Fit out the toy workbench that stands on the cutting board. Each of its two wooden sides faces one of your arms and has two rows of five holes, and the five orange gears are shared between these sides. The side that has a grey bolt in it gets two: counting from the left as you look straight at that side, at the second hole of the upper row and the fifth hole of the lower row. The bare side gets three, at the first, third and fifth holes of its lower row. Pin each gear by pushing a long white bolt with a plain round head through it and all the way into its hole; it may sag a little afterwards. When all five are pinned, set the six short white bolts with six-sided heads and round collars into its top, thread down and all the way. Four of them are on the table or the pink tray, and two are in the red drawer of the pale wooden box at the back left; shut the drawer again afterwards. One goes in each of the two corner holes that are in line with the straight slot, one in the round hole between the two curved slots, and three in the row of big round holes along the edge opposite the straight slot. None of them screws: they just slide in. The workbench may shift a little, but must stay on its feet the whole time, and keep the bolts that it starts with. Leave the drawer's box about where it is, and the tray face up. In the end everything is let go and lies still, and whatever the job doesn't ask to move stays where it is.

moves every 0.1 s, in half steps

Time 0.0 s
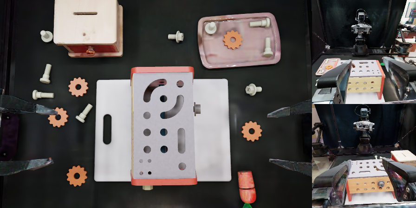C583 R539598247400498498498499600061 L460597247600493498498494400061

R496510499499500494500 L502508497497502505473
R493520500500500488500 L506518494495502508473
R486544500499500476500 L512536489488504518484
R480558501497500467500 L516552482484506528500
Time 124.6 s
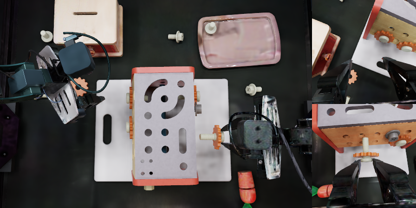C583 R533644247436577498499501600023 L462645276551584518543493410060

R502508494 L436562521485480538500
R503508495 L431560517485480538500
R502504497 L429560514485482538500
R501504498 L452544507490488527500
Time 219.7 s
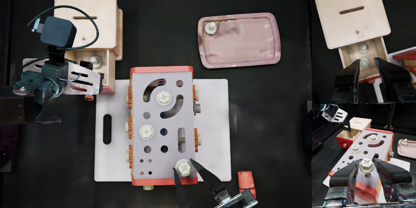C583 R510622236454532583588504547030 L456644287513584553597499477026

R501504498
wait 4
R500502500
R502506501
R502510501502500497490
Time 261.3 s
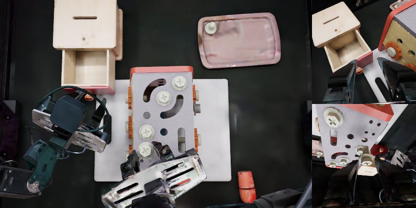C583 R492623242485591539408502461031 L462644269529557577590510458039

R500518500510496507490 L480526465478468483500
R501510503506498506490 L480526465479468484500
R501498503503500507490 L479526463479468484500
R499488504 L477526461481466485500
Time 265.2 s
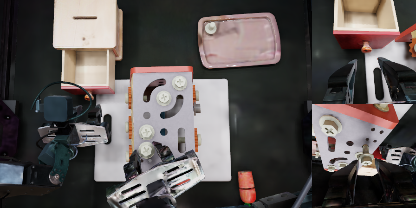C583 R492627242483589543408502460031 L456661265511570570599487498039

R498506499
R498504499
hold
hold
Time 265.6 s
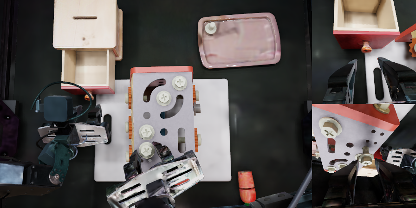C583 R492628242484589543408503460031 L456661265511570570599487498039

hold
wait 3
R500502500 L500502507
R503506499502500501490 L501504513
R503514499 L501508527
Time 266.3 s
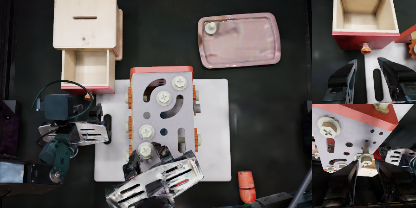C583 R491629242484589543408502460031 L456661266511570570599486498039

R506524499501500503490 L499512538500498500500
R506528499 L498510544
R506526499 L497508546
R506516499 L498504551
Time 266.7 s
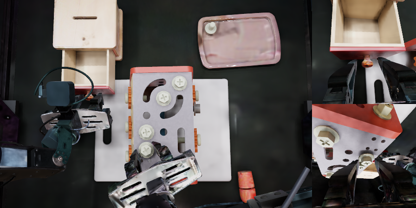C583 R491633242483589543408502460031 L456663274510570570599486499039

R506512499 L499502557
R506506499 L498500565
R506502499 L497498570
R506502499 L497496570
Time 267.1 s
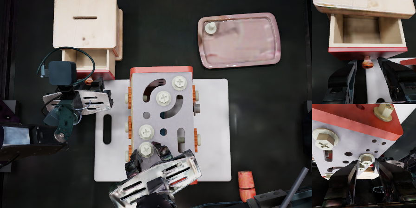C583 R491634242483589543408501460031 L456664284510570570599487499039

R506502499 L499496564
R506500499 L499494549
R506502502 L500494540
L500494533
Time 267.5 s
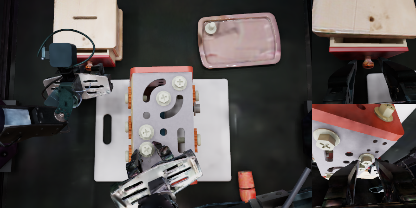C583 R492634242482588543408501460031 L456664293510570570599487499039

L499494531
L500494526
L504492524
L502492523
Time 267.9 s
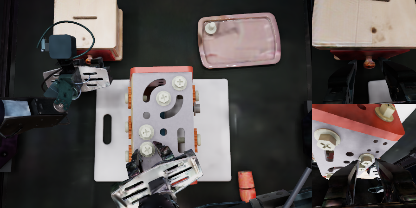C583 R492634242482588543408501460031 L456664296510570570599487499039

L503492521
L504492517
L505492515
L507492514
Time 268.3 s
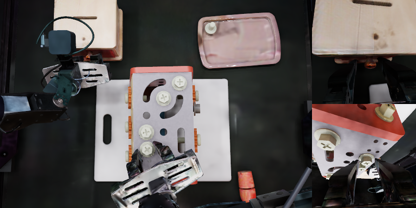C583 R492634242482588543408501460031 L455664299510570570599487499039

L507492512
L506492509
L506492506
L507492507
L508492505
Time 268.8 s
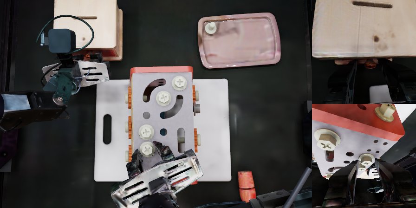C583 R492634242482588543408501460031 L455664299510570570599487499039

L506492506
L506492506
L505494503
L503494502
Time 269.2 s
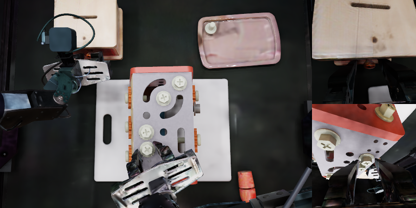C583 R492634242482588543408501460031 L456663300510570570599487499039

L502496501
hold
hold
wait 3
R500500500500500500514 L499496490
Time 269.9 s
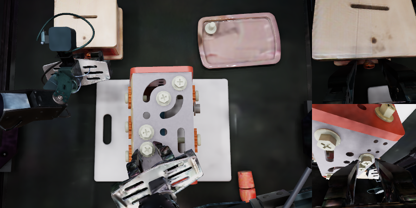C583 R492634242482589543408501460031 L456663300511570571599486499039

R500500500500500500511 L501496479
R500500500500500500509 L503484462
R496496502 L506472447503502499500
R497486501 L508450451
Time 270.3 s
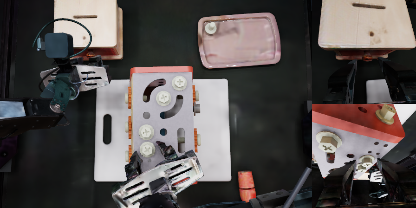C583 R493634241483589542408501460041 L456659295510569572599486500039

R499480497 L508432465506502499500
R498476496 L504440479506500499500
R498454506498506503500 L495424482506500499522
R500434519495512504500 L489406481507500500522
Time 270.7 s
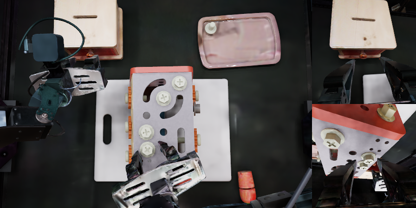C583 R494632241485589543407503463041 L456645292511566574599485500053

R501432543491518503500 L484402480506500499513
R504438564488522504500 L483414479
R505444577486526503500 L483426479500500500500
R509450582485526505500 L488428478497500501500
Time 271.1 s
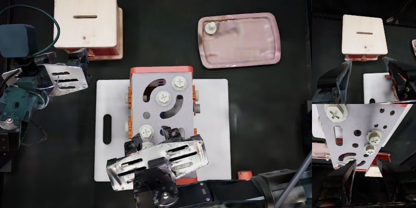C583 R495625251492592538403502475041 L452629290510564576599484501060

R513458583483526504500 L495426475494502501500
R514462581483526504500 L497430475
R517472580484524502489 L509434472494502501500
R521478581483524504489 L518440469492504505500
